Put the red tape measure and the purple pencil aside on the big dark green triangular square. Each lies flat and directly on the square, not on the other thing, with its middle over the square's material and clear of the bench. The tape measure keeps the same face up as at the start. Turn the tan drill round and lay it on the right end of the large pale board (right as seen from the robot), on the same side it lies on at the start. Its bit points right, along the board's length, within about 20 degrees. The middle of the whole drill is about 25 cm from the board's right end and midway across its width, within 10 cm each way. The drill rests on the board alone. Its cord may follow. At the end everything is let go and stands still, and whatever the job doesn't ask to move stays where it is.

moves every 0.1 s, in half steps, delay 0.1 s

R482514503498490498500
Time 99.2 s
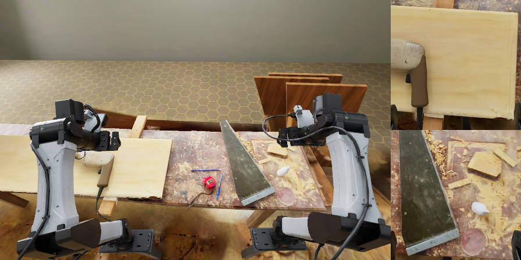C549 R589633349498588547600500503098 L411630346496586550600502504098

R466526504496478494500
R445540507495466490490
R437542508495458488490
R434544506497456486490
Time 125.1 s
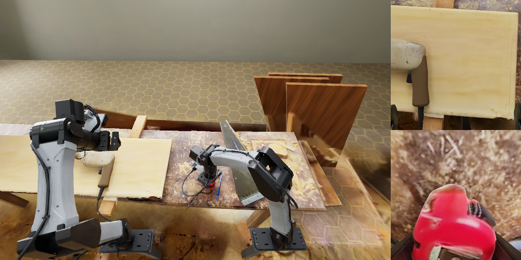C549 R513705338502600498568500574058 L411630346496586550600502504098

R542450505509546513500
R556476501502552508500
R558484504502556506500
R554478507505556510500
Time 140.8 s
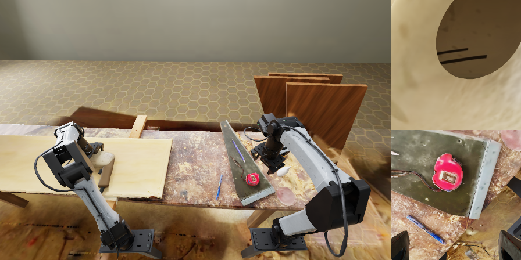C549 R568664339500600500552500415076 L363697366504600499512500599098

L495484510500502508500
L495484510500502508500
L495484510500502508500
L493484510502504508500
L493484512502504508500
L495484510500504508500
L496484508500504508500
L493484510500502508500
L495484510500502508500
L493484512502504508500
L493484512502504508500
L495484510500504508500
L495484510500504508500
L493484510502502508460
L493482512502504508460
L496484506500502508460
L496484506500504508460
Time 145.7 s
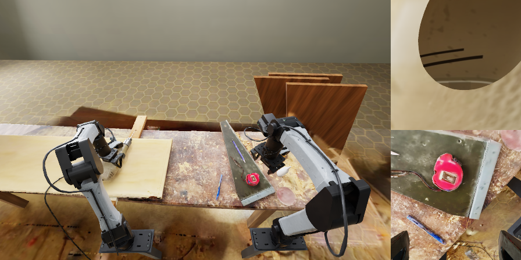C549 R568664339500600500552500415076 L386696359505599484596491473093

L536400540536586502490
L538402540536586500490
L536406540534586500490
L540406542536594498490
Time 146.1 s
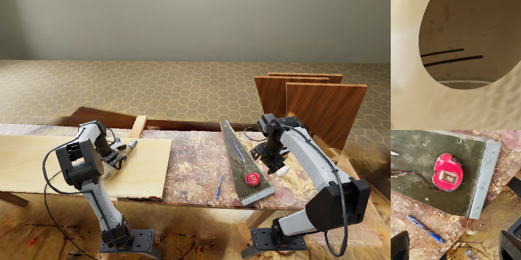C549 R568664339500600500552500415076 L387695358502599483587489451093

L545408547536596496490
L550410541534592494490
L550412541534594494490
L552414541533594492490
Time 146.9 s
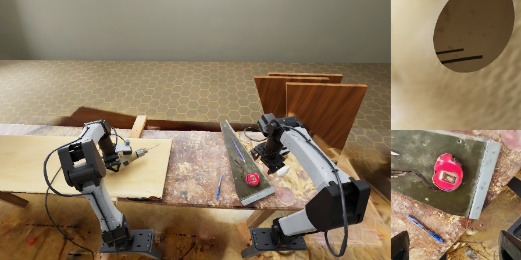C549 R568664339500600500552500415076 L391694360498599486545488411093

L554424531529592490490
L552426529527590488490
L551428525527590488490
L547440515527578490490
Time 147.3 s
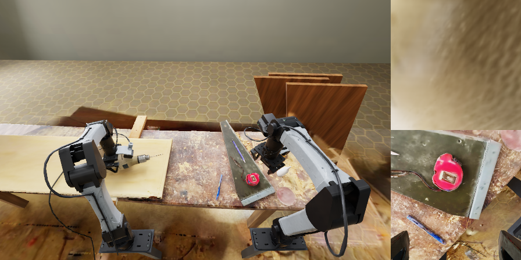C549 R568664339500600500552500415076 L393694360497599487518487402093

L546448503527564490490
L533452492527544492490
L527456490524536493490
L522454499522528493490
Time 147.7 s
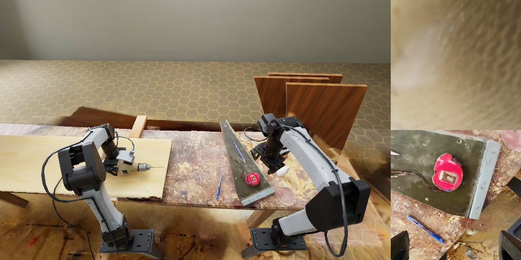C549 R568664339500600500552500415076 L395696357498599490497490401093

L516462503518522495490
L514470505516518497490
L514476505514516497490
L514482505512516497490
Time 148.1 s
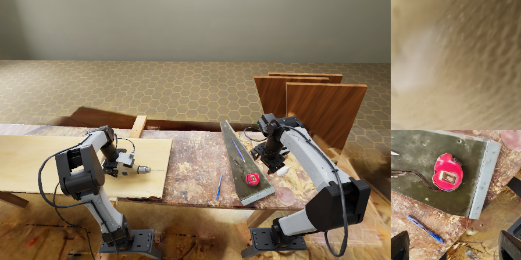C549 R568664339500600500552500415076 L396697356499600494493494400093

L514488503510516497490
L514492499506516496490
L514498499504516494490
L514504497504516494490
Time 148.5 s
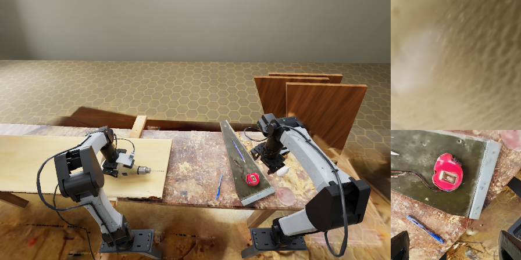C549 R568664339500600500552500415076 L396697356498600497492497400093

L514504497504514496490
L514504497502514496490
L514504497500514496490
L514504497500514496490
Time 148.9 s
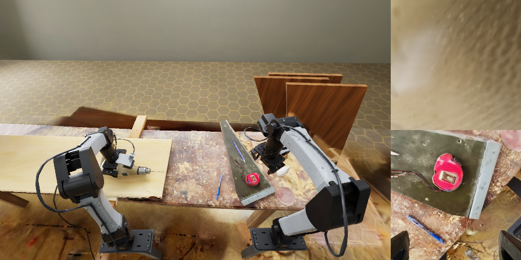C549 R568664339500600500552500415076 L396697356498600499491499400093

L514504497500514496490
L514504497500514496490
L514504497500514494490
L514504497498514494490
L514504497498514496490
L508502498500506498490
L500498500500500500490
L500498500500500500514
L502498500500500500506
L502500500500502500505
hold
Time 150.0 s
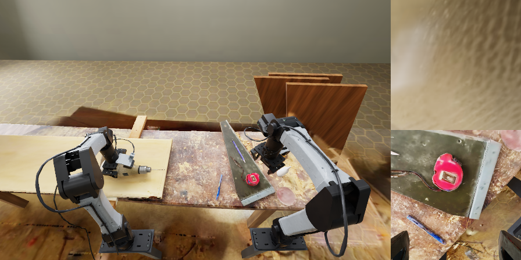C549 R568664339500600500552500415076 L396697355498600499492499400097

hold
hold
L502474502508502502500
L502450502514502505500
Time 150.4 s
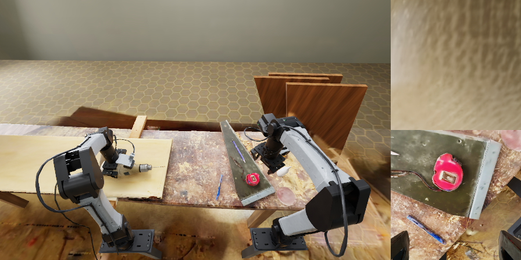C549 R568664339500600500552500415076 L396697355499600499492498400097

L502426502520502507500
L502404506525502510500
L504384496518502505500
L509370489508502500500
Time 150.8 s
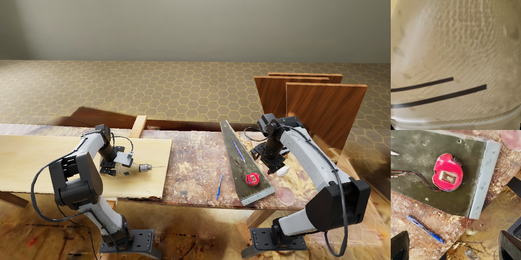C549 R568664339500600500552500415076 L396689355496600505492504400097

L509352485498502496500
L509340487496502494500
L504384500
L499440514510502499500
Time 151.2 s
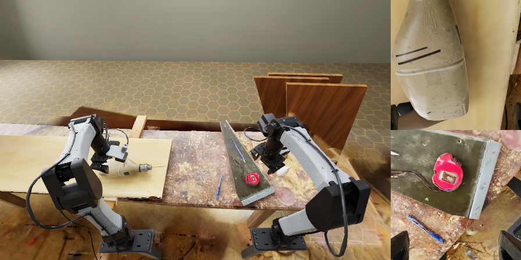C549 R568664339500600500552500415076 L398671348500600495492495400097

L501480510
L502486506
L502484506
L502484506
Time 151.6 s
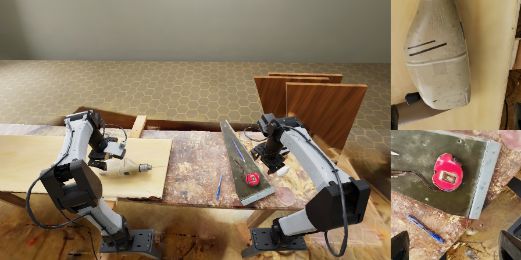C549 R568664339500600500552500415076 L398666349500600497492497400097

L502482506
L502482506
L502482506
L502482506
L502482506
L500486506
L500488504
L500488504
L500488504
L500488504
L500488504
L502488504
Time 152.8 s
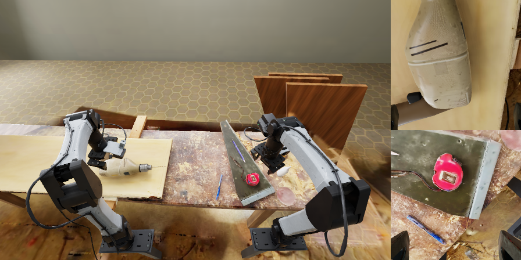C549 R568664339500600500552500415076 L398665350501600498491498400097

L502492502
L502496502
L500496500
hold
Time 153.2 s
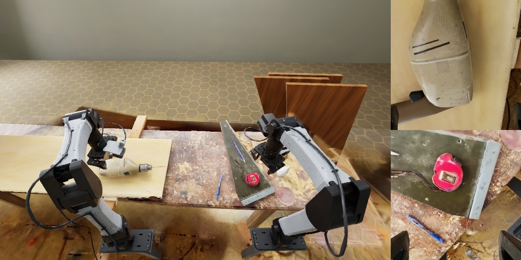C549 R568664339500600500552500415076 L398664350501600499491499400097

hold
hold
hold
hold
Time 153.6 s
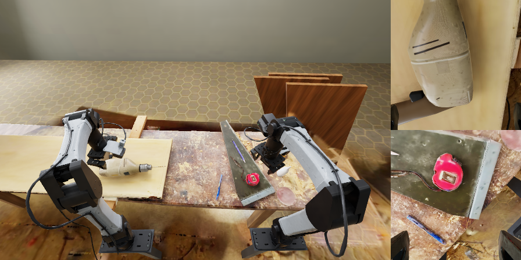C549 R568664339500600500552500415076 L398664350501600499491499400097

hold
hold
hold
hold
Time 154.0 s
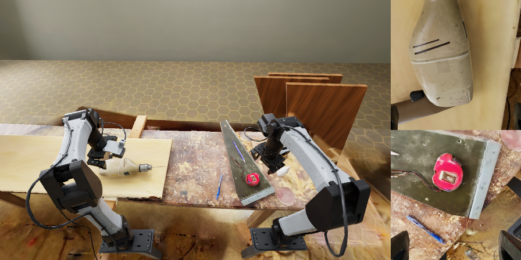C549 R568664339500600500552500415076 L398664350501600499491499400097

hold
hold
hold
hold
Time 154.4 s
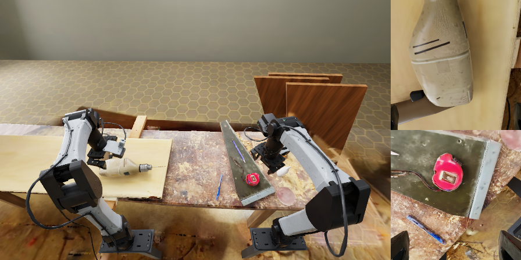C549 R568664339500600500552500415076 L398664350501600499491499400097

done
